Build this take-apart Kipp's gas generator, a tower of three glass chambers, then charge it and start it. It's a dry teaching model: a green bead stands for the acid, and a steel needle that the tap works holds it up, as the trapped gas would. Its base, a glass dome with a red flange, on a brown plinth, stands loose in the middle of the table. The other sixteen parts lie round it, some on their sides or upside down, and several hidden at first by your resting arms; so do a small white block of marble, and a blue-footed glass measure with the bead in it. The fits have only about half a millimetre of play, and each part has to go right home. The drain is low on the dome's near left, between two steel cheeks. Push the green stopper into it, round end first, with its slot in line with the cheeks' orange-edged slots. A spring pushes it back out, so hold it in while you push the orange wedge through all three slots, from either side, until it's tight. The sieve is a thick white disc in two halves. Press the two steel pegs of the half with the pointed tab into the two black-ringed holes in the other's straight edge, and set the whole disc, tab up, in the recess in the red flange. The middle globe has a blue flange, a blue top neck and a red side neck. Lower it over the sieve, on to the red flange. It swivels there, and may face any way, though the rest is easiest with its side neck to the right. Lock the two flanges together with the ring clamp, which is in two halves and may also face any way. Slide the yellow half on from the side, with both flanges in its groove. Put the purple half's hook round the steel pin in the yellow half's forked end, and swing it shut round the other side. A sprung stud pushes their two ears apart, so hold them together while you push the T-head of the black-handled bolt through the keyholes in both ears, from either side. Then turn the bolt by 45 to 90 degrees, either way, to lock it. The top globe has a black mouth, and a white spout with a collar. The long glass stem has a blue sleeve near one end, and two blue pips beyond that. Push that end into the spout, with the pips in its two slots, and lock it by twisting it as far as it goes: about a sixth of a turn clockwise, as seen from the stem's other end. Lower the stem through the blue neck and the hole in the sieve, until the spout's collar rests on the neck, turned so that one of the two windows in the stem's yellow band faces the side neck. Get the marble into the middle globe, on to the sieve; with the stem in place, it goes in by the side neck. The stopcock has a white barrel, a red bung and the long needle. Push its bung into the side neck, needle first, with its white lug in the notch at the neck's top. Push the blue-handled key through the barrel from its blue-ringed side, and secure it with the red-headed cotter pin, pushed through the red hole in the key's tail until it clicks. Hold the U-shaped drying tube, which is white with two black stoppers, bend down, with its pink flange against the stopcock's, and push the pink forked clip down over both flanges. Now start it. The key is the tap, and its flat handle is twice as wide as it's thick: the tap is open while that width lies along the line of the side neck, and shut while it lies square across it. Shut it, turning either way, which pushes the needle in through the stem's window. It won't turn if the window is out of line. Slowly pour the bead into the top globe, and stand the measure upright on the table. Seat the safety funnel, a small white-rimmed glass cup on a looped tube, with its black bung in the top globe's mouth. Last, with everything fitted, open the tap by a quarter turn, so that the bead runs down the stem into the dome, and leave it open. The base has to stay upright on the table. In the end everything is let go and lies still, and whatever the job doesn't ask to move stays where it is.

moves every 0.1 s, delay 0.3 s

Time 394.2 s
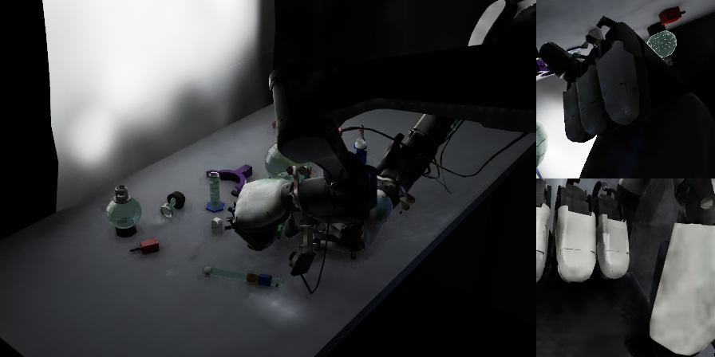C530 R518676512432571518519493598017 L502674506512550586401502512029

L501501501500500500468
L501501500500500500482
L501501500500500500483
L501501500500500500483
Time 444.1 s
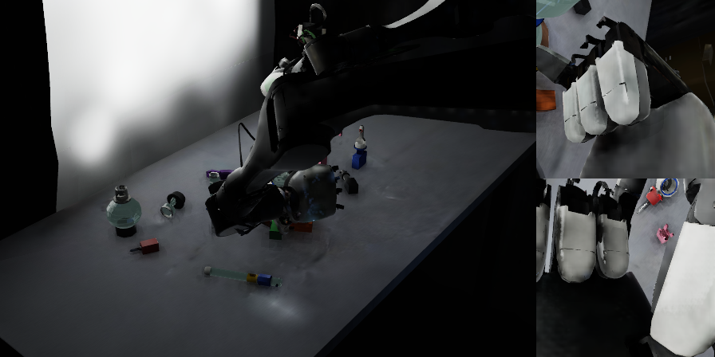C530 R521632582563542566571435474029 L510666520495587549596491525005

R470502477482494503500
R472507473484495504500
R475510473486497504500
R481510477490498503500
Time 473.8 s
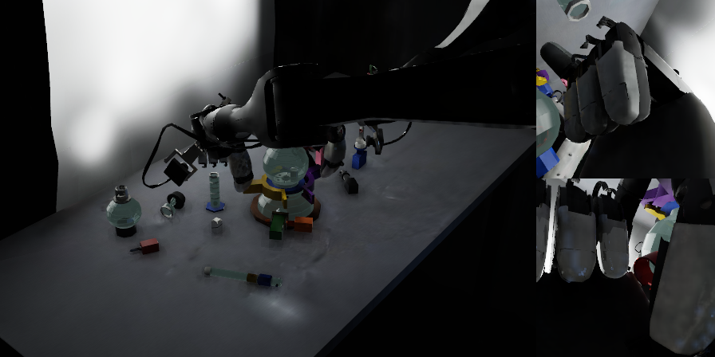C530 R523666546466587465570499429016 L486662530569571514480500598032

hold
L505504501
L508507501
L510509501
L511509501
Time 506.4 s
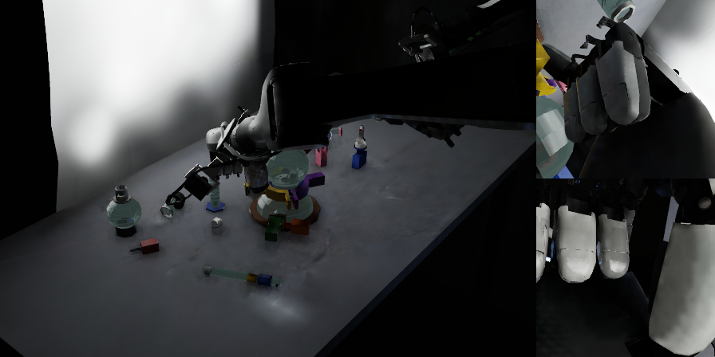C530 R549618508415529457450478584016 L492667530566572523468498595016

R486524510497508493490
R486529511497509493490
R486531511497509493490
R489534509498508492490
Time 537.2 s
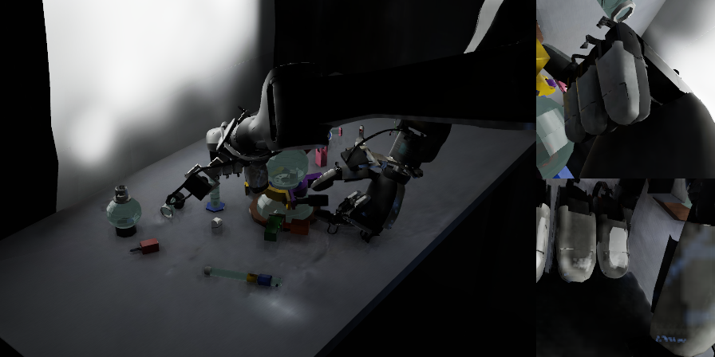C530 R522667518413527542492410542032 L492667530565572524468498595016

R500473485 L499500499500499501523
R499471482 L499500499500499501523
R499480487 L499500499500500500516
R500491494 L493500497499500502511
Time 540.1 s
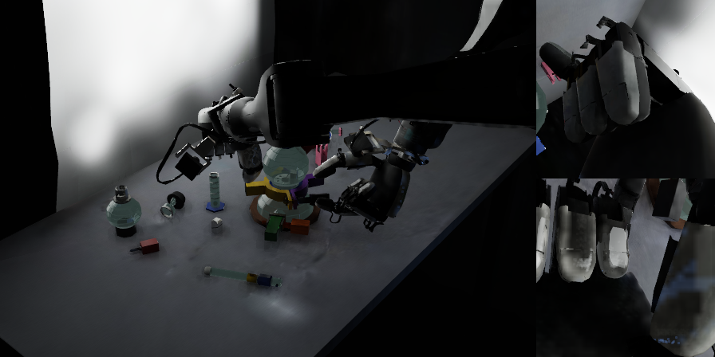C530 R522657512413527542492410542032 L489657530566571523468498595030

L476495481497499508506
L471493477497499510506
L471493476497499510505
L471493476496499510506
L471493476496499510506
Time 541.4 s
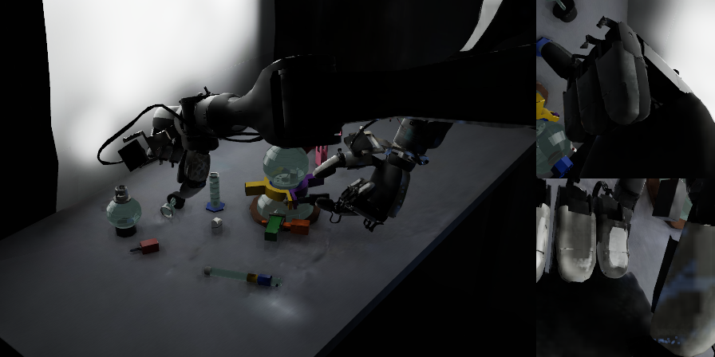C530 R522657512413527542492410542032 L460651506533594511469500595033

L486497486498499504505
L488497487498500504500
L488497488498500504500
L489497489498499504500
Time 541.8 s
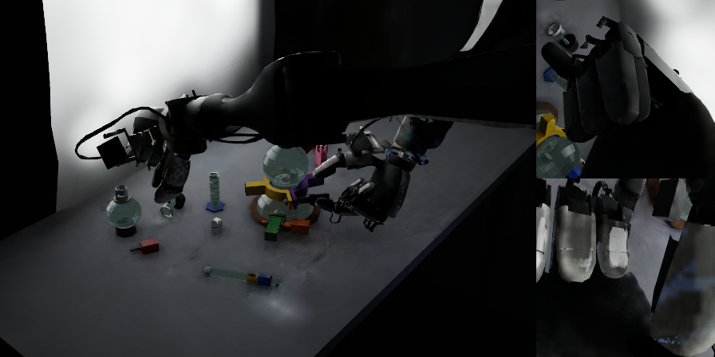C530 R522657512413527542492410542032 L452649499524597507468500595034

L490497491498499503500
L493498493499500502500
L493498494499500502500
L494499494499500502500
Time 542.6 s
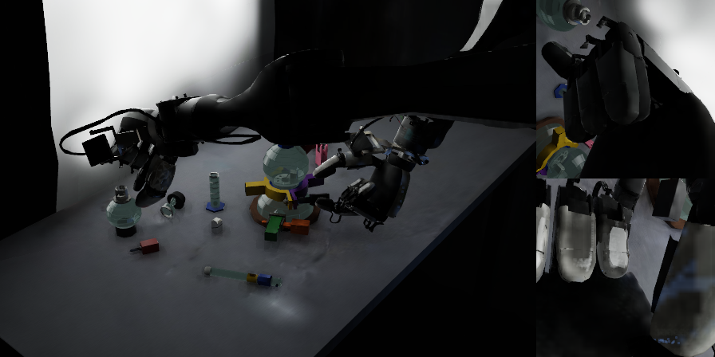C530 R522657512413527542492410542032 L446648494516599503469502595034

hold
hold
hold
L499499506501500500500
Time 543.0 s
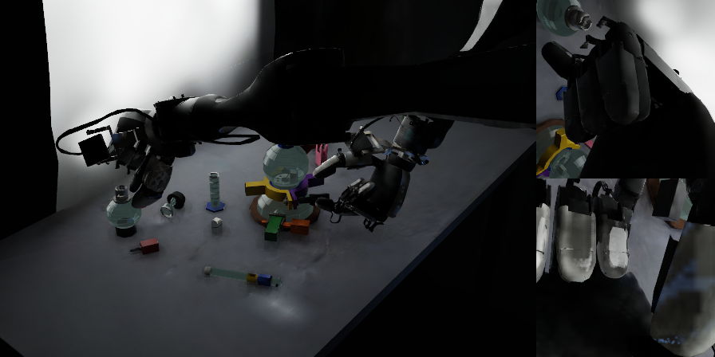C530 R522657512413527542492410542032 L445647493515599503468502595034

L498497511502501499500
L492496522504499496500
L486496533506498494500
L480502538506496496500
L479508538505495496500
L487509528503497497500
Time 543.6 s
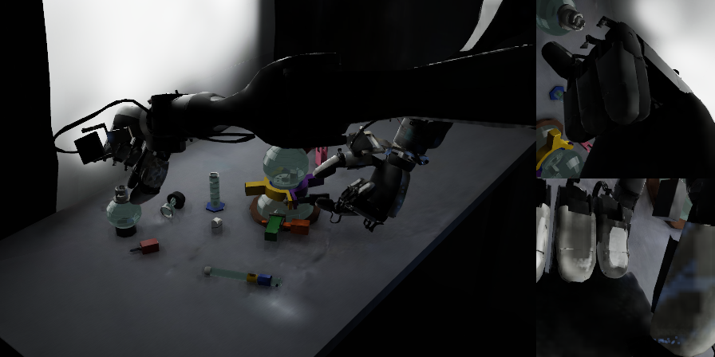C530 R522657512413527542492410542032 L442646498520598507467500594034

L490514523502498499500
L491518519
L490521515500498500500
L495520512
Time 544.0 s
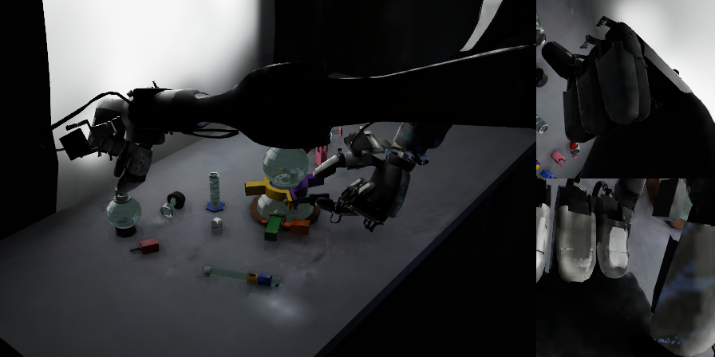C530 R522657512413527542492410542032 L436649509523596515462495592034

L499518509499499500500
L500515507
L500512506
L500508504
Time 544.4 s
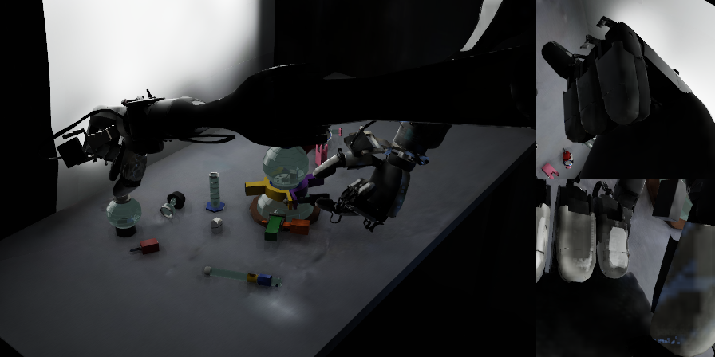C530 R522657512413527542492410542032 L433655513522596515459495591034

L501508503
L502508502
L502509502
L503509502
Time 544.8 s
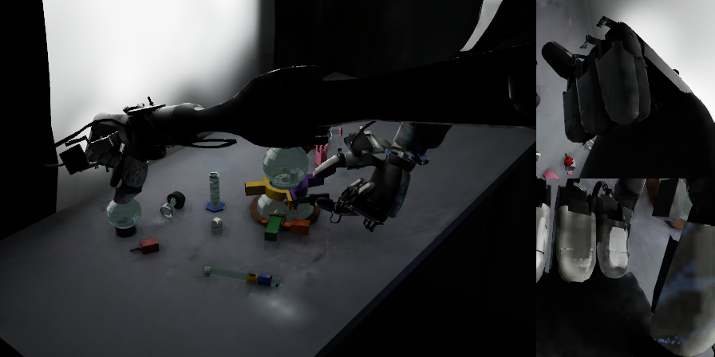C530 R522657512413527542492410542032 L433659514522596515459495591034

L502506502500500500463
L502503501500500500463
L501501501500500500478
L501501501500500500483
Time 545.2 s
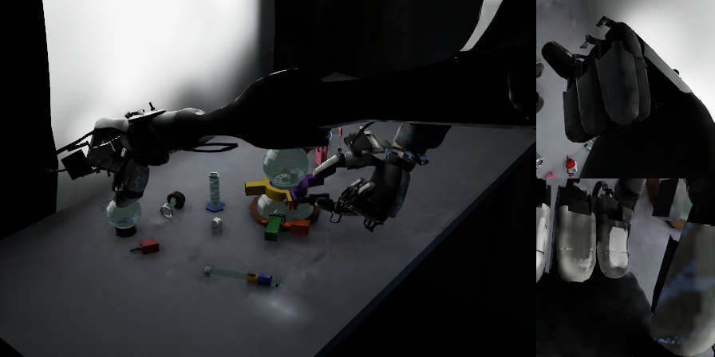C530 R522657512413527542492410542032 L433661515522596515459495591025

L501501501500500500483
L501500500500500500483
L500500500
hold
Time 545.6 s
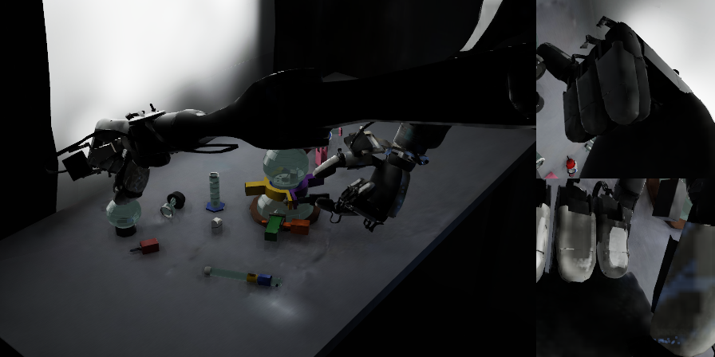C530 R522657512413527542492410542032 L433661515522596515459495591021

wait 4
R501490497502498501514 L500494500
R501481494503496502514 L500488501
R502464489504493504534 L507476511505502497490
R503452486505492505530 L511465521508504495490
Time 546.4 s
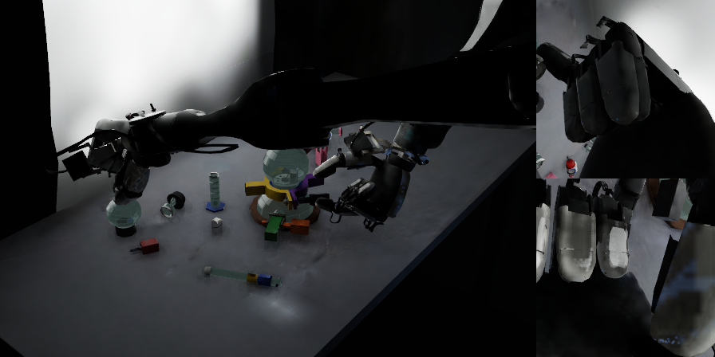C530 R523656512413527542491409541035 L433661515522596514459496591020

R505445485506491506528 L517459526510507493490
R505444485506491507519 L521458530511508493490
R503465492503495504513 L523462526509508493490
R500485499501499502508 L522467522507508493490
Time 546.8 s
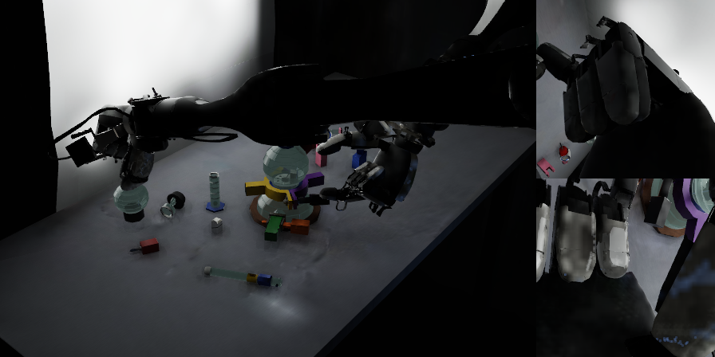C530 R524641506408520533492406534062 L438652521529594519463493593020

R500498502500500500506 L520470518506507494490
R500500502501500500505 L520471516506506494490
L523471515505507493490
L524472514504507493490
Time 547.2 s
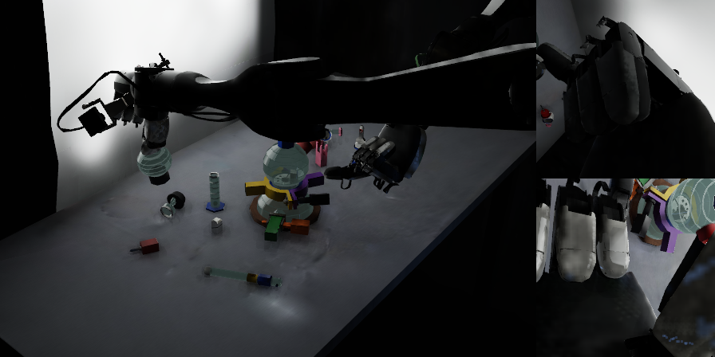C530 R525632504405515528494405531070 L447640529541588523472488595020

L526473514504508493490
L528473513503508493490
L528474511502508493490
L530475510501508493490
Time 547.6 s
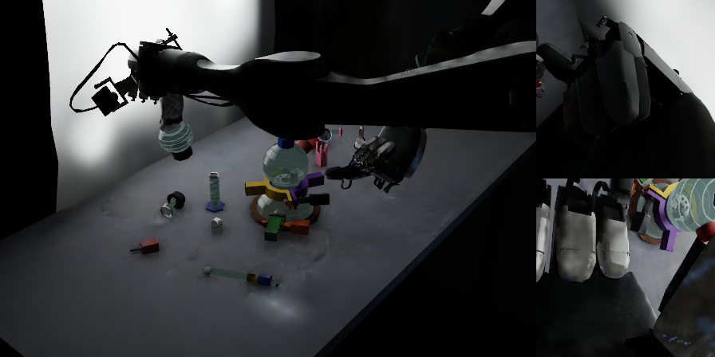C530 R525632504405515528494405531071 L456631534551583522480486597020

L532477509500508493490
L534478510500509493490
L536479508498510492490
L537482506497510492490
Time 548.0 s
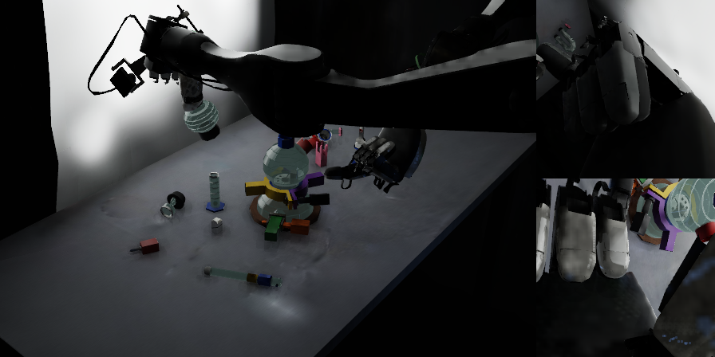C530 R525632504405515528494405531071 L467624537561577516488489599020

L535484505497509493490
L536488503496509494490
L538491500494510493490
L533493500495509494490
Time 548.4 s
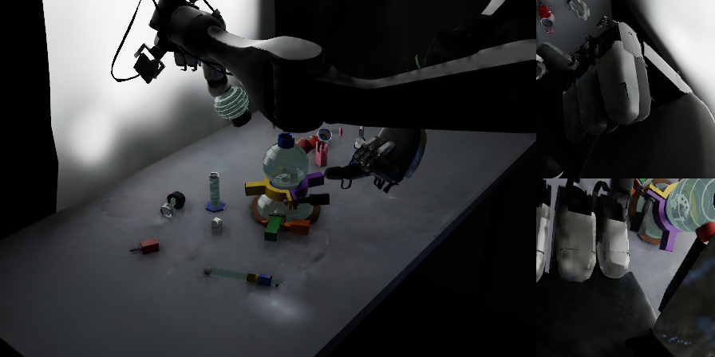C530 R525632504405515528494405531071 L480618538571571505498495600020

L533498498493510494490
L535502495491510494490
L528503495493508495490
L528506494493508494490
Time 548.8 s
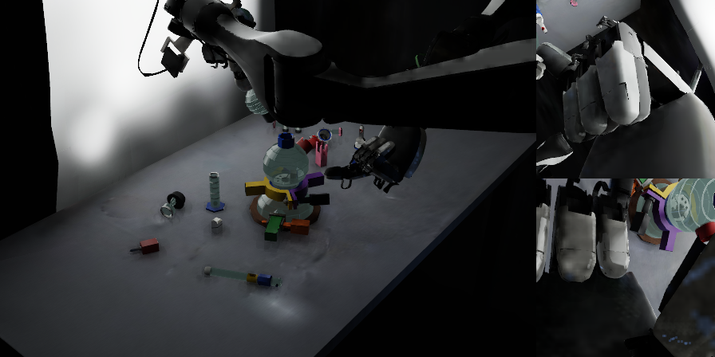C530 R525632504405515528494405531071 L493617537576564490509504600020

L531510490491509493490
L523508491492508495490
L522510490492508495490
L520511489492507494490
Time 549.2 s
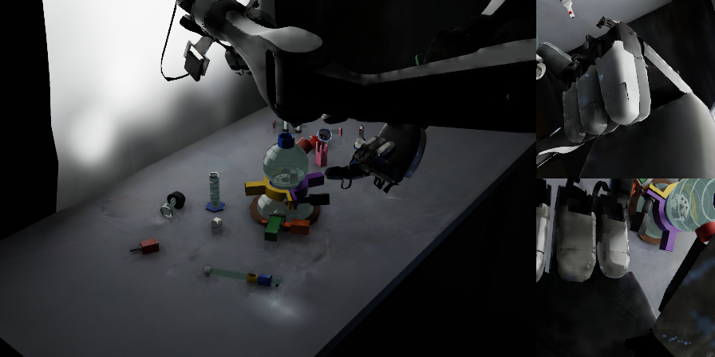C530 R525632504405515528494405531071 L504619534579556475520514597020

L518512488493506494490
L510507492495503497490
L507506493496502497490
L508504494497503496490
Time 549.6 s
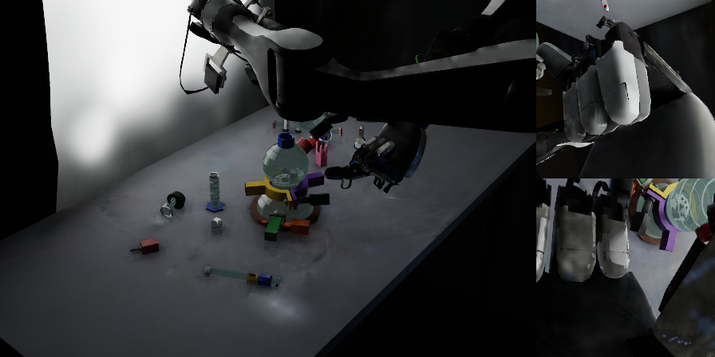C530 R525632504405515528494405531071 L512623530580547462532522592020

L508506493497503497490
L506506493497503498490
L505504494497502498490
L505503495497502497490
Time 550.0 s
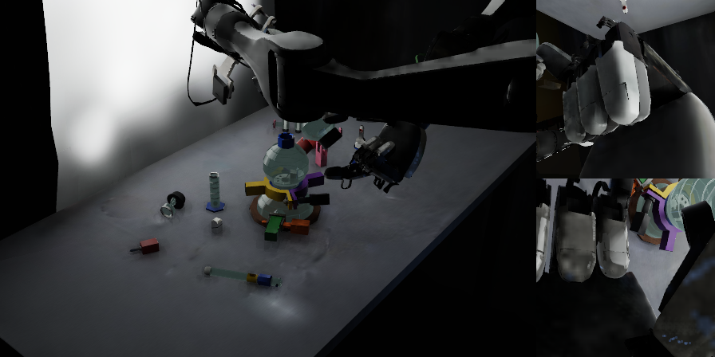C530 R525632504405515528494405531071 L514626527580542457535525590020

L506502496498502497490
L506503496498502498490
L504502497
L502501498
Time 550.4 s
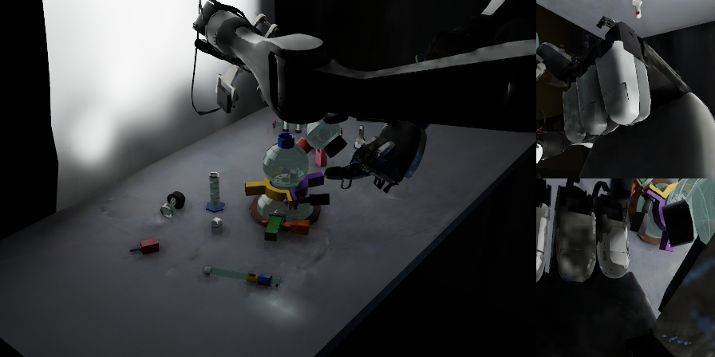C530 R525632504405515528494405531071 L516628525579538453539528588020

hold
hold
L501498500
L501498501
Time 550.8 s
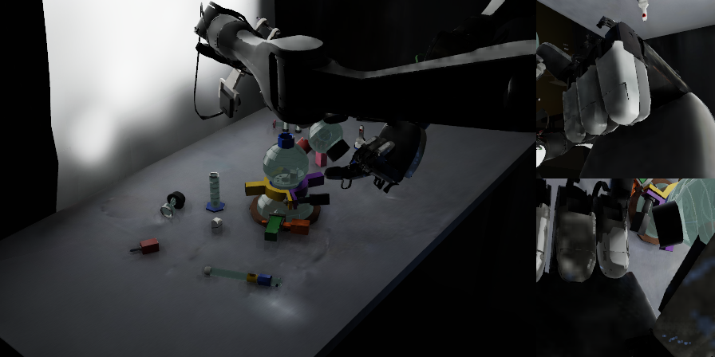C530 R525632504405515528494405531071 L517629524579537452540529587020

L501498501
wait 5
R502501498501498502500
R505503495503495503500
R510506493507491505500
R514507490509489507500
R516508490509488507500
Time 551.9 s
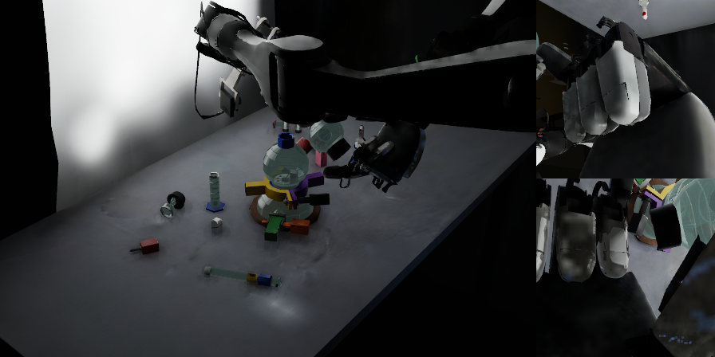C530 R525632504404512527496404528071 L517629524579537452540529587020

R518509490509487507500
R519510493509487507500
R520511495510488506500
R521513500510488506500
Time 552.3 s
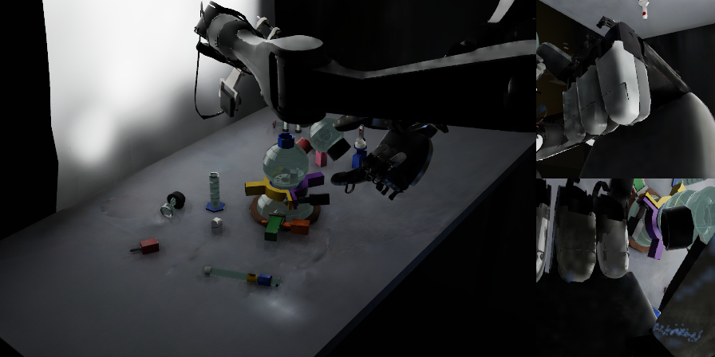C530 R530634500401499511503401515071 L517629524579537452540529587020

R521514503510488506500
R521516511511489505500
R520518517512489505500
R518518524513490505500
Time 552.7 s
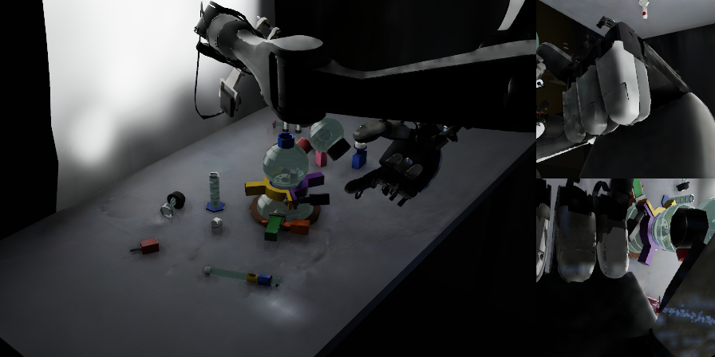C530 R537637498401488492512401502071 L517629524579537452540529587020

R516518529514491505500
R509516537514493507500
R504513541514494507500
R495506539514495509500
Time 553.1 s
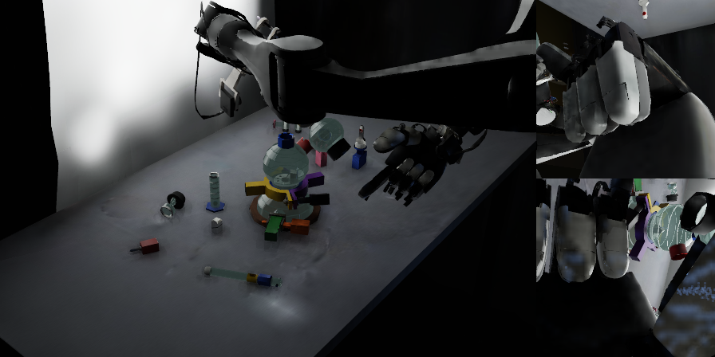C530 R544643504405482473521403488071 L517629524579537452540529587020

R487499537513496511500
R480492528512496513500
R475487520510497513500
R473484509507498512500
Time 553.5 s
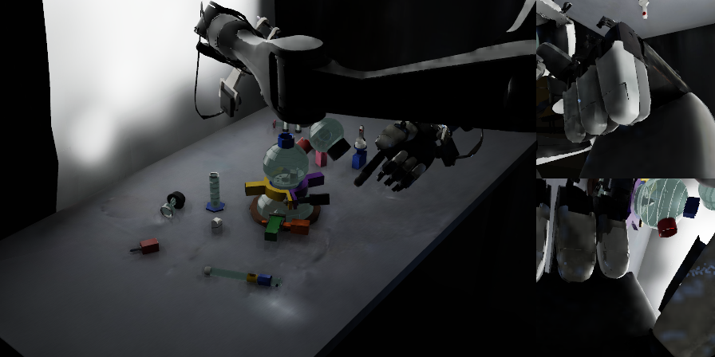C530 R543645517411476462536410473071 L517629524579537452540529587020

R472483501505498510500
R477486495502498507500
R482489494500499504500
R487493494
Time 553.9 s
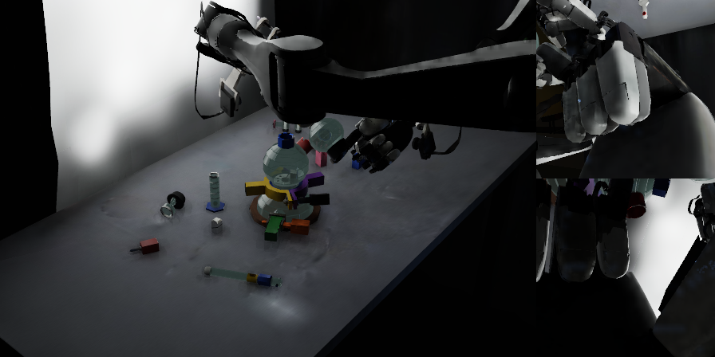C530 R533640524416467457549421464071 L517629524579537452540529587020

R490494495
R494496497
R494497498
R494497498
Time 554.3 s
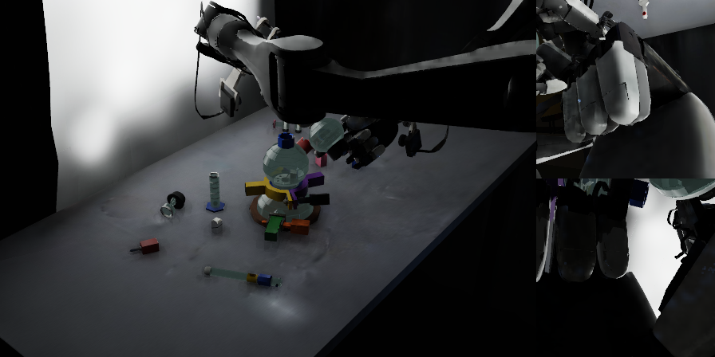C530 R528637521418465455552422465071 L517629524579537452540529587020

R492496497
R492496496
R494497497
R496498498500500501460
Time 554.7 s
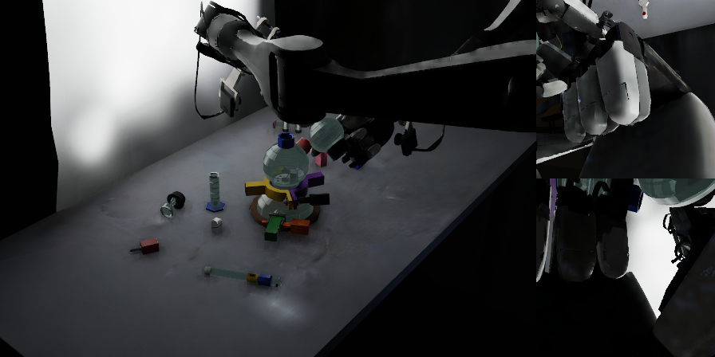C530 R526636520418465455552422465071 L517629524579537452540529587020

R498499499500500501460
R499500500500500500460
R499500500500500500460
R499499500500501500460
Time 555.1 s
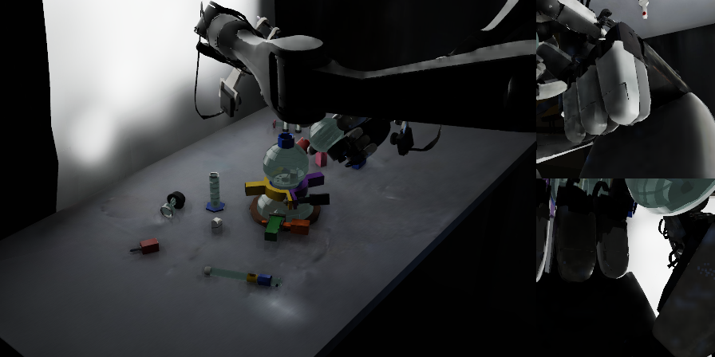C530 R525635520418464455553423465062 L517629524579537452540529587020

R500499500500501500460
R500500501
hold
hold
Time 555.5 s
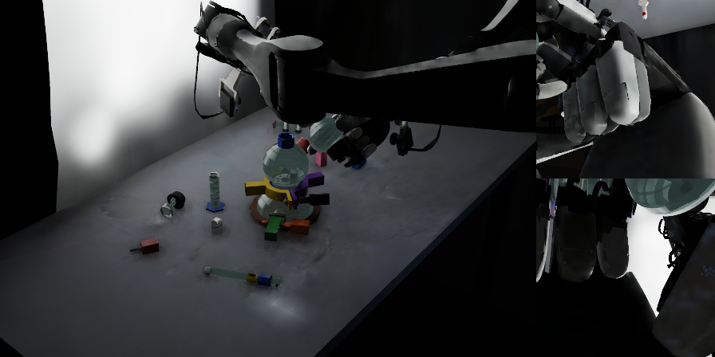C530 R525635519418464455553423465062 L517629524579537452540529587020

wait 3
L500500500499500500522
L500500500499500500522
L501500500500501500517
R500499498 L499501500501501501511
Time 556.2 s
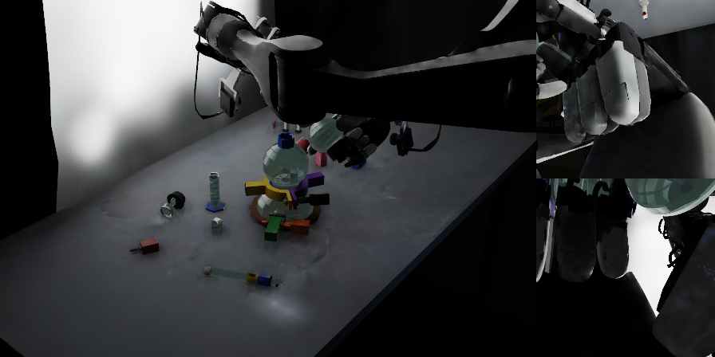C530 R525635519418464456553423465062 L517629524579537452540529587020

L498501499500500500508
L499501499500500500506
L499501500500500500505
L499501500500500500505
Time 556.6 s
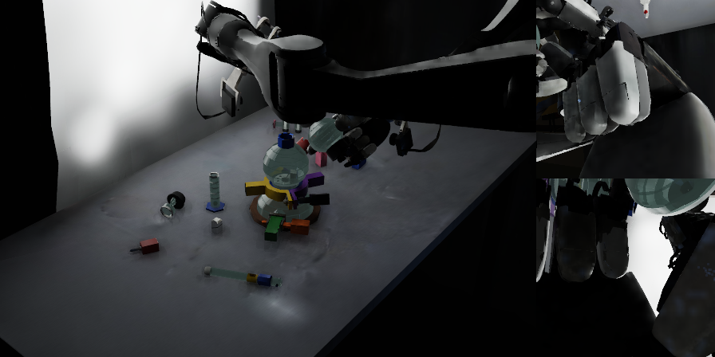C530 R525636520417465456552423464062 L518628524580536451540529587032

L499500500500500500505
L500500500500500500505
hold
L495492504
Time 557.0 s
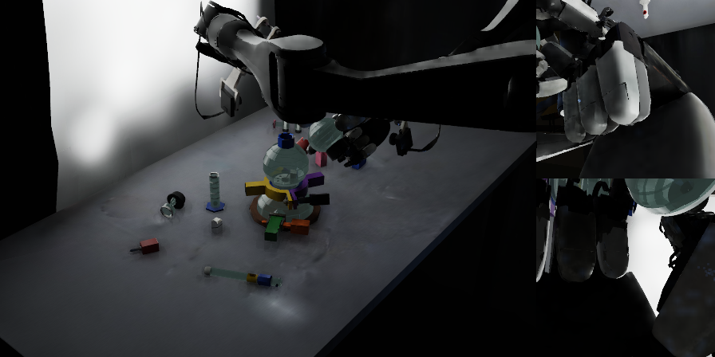C530 R525635520417465456552423464062 L517628524580536451540529587033

L490483508
L485474514
L483470516
L490480512
L497491507
